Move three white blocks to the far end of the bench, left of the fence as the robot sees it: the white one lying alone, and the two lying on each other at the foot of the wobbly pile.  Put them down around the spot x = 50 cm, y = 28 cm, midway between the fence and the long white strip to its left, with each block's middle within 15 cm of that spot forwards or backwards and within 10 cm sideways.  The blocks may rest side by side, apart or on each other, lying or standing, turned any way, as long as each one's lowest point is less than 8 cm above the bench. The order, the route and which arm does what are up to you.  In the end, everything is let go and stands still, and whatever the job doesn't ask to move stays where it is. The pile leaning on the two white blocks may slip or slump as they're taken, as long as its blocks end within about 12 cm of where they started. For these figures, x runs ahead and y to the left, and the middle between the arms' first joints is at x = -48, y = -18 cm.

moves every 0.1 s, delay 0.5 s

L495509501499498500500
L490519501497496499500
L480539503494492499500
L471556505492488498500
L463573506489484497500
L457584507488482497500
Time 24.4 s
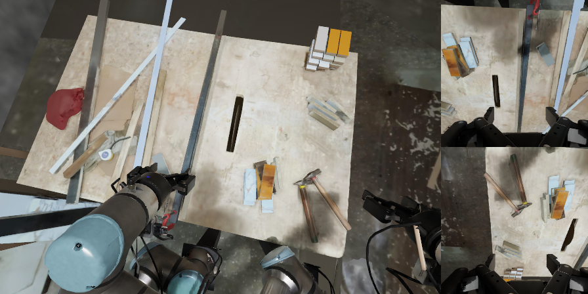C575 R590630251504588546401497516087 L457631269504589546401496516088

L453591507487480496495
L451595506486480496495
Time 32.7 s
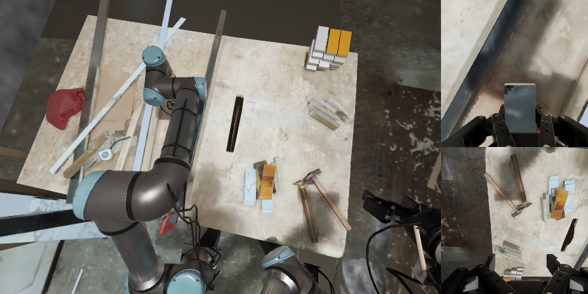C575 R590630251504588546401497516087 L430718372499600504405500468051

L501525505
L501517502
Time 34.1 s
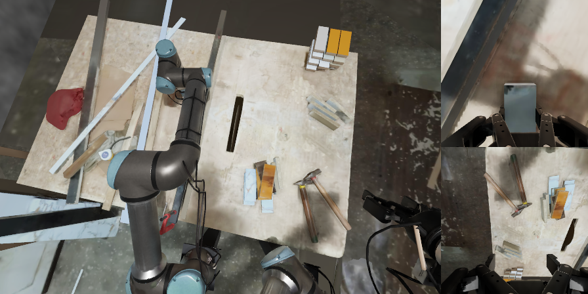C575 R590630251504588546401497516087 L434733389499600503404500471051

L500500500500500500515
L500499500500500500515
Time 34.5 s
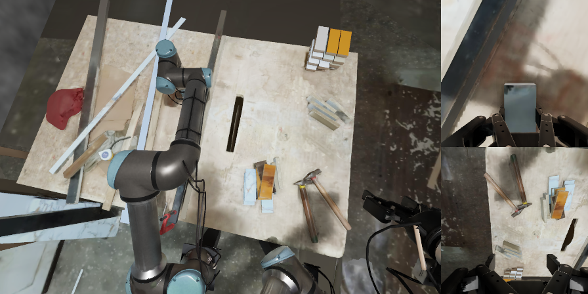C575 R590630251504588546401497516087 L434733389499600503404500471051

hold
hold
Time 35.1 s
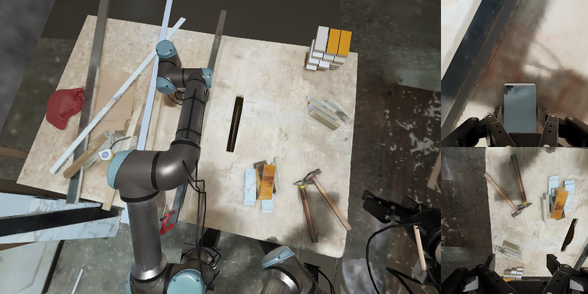C575 R590630251504588546401497516087 L434734389499600503404500471066

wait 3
R493507498 L500489500
R486514495 L500479499
R470530490501499500500 L499456496
R457543485502498499500 L498437494
R445556481502498499495 L490424480
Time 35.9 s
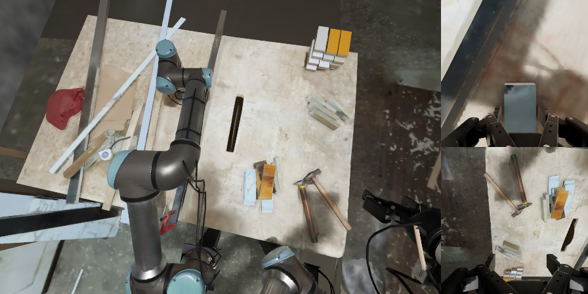C575 R590630251504588546401497516087 L434733389499600503404500471066

R437564478503497499495 L482418467
R432570476503497499492 L470426448
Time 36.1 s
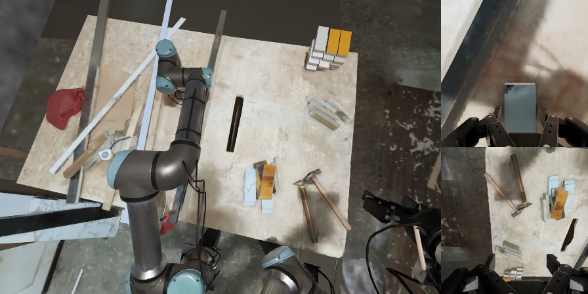C575 R590631251504588547401497516087 L434733389499600503404500471066

R429573475503497499490 L460438432
R428574475503497499493 L453449421
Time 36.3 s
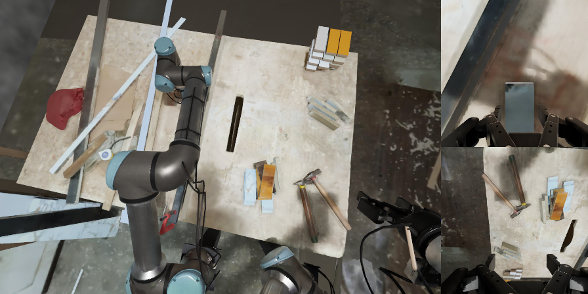C575 R587633250504588547401497515087 L434728389499600503404500471066

R427575474503497499495 L449457415
R427575474503497499494 L447462411
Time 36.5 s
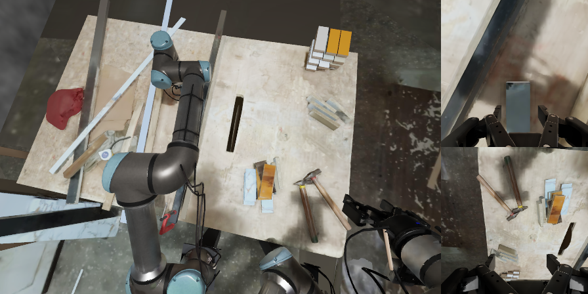C575 R581639248504588548401497514087 L433719387499600503404500471066

R427575474503497499500 L446464410
R426575474503497499495 L446466409
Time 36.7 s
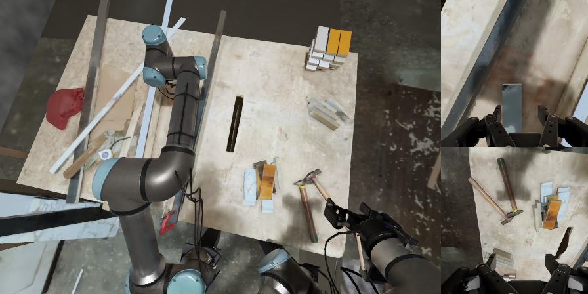C575 R572648246504587549401497513083 L430710382499600503404500471066

R426575473503497499495 L445466409
R426575473504497499495 L445466408
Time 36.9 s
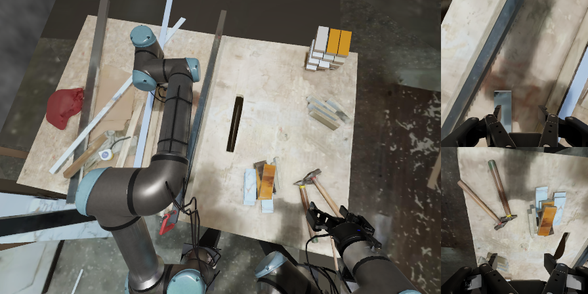C575 R564656243504587550401497512079 L425703373499600503404500471066

R426575472504497499500 L445466408
R428577475504497499495 L449469414
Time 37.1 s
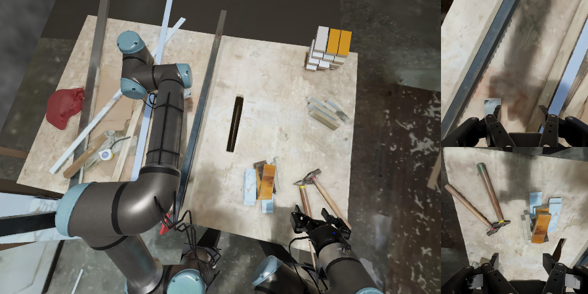C575 R555665240503586551401498511077 L418698363499600503404500471066

R430579478504497499500 L452471419
R442578489503498499500 L462478435
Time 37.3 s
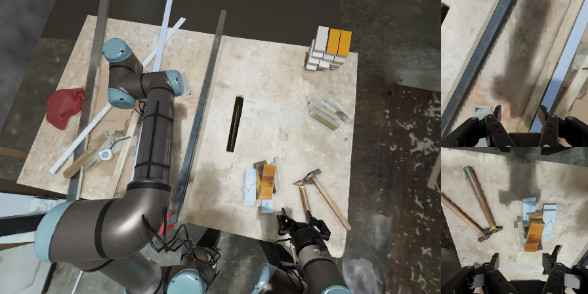C575 R546674237503586552400498509075 L411693352499600503404500471066

R455576500 L471483449
R470563506 L481490466
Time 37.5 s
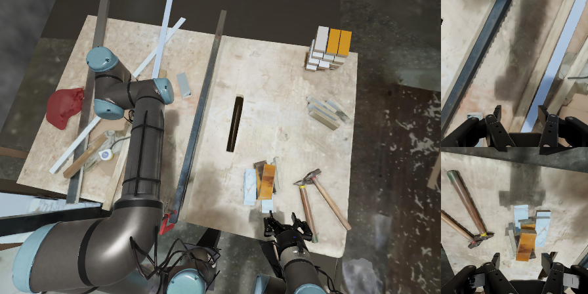C575 R537683234503585553400499508073 L405689342499600503404500471066

R483550510 L489495479
R491533508 L494498489
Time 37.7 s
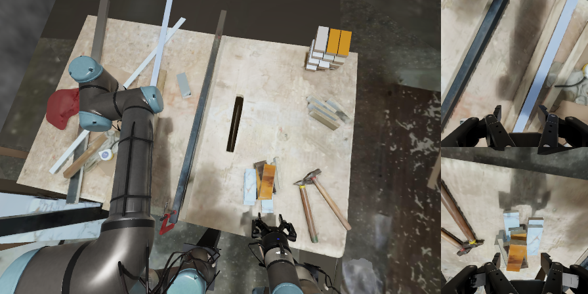C575 R528693232503584554400499507071 L398684331499600503404500471066

R496520505 L497500494
R498510502 L499501497
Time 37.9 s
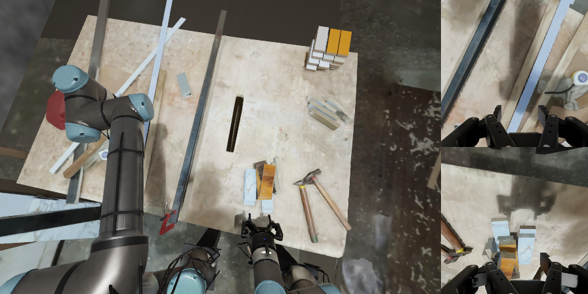C575 R521702231502583555400499506069 L393681323499600503404500471066

R499505501
R500502500
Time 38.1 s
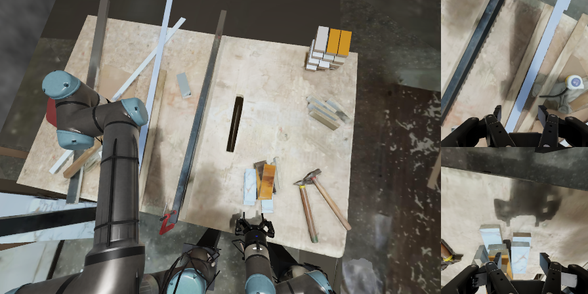C575 R516710232503583556400500505068 L390679318499600503404500471066

L501501502
L501501502
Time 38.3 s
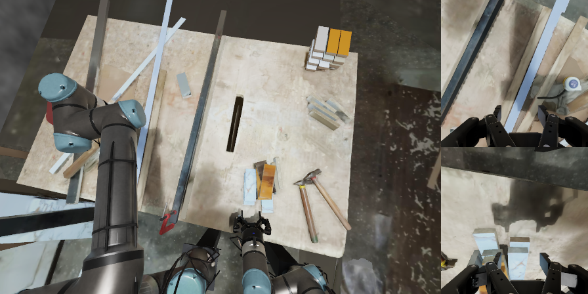C575 R515715233503583556400500505068 L389679317499600503404500471066

L501501502
L501501502
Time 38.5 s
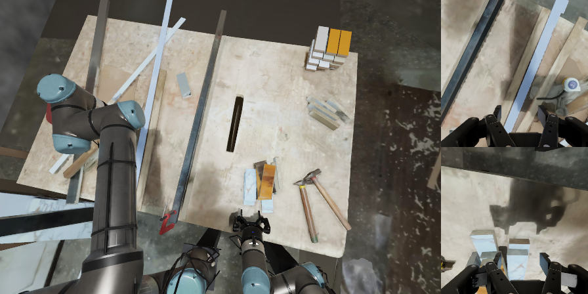C575 R515716233503583556400500505068 L389679316499600503404500471066

L501501502
hold
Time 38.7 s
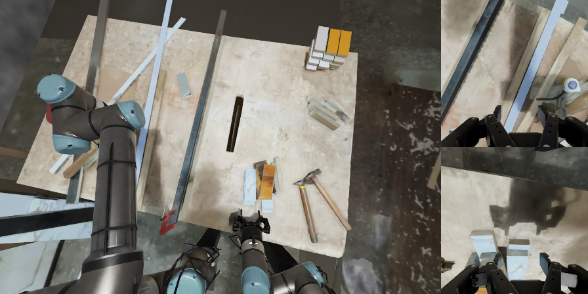C575 R515717233503583556400500505068 L389679316499600503404500471066

hold
hold
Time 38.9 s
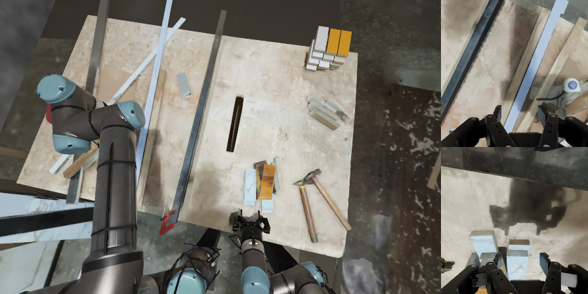C575 R515717233503583556400500505068 L389679316499600503404500471066

hold
hold
R500510507
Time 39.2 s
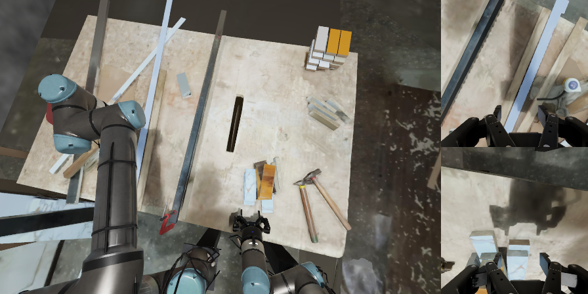C575 R515717233503583556400500505068 L389679316499600503404500471066

R500520514
R500529520
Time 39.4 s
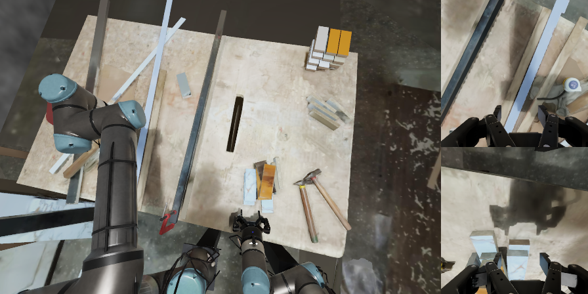C575 R515717233503583556400500505068 L389679316499600503404500471066

R500536524
R500534523
R500530520
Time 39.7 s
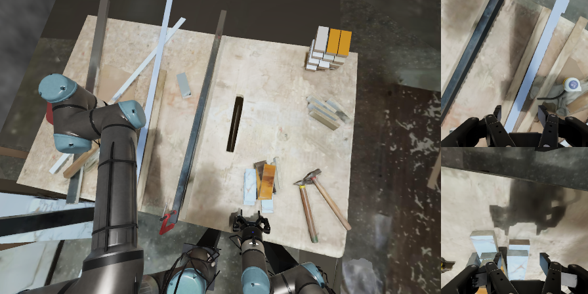C575 R515717233503583556400500505068 L389679316499600503404500471066

R500525517
R500522514
